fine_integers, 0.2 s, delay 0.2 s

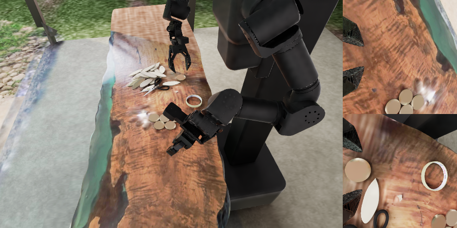R 127 -296 46, -9 42 -90, 98 22 0, 71. L 279 252 113, 37 -31 -88, -64 -77 0, 40. Camera 371 778 917, -11 -65 -75, -99 17 0
12747,-29614,4581,-17281,-21614,-3951,7052,27912,25191,11313,27151,-9916,7017,4001

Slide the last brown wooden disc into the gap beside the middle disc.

12405,-30026,4330,-17264,-21616,-3907,7110,27911,25179,11307,27138,-9902,7003,3989
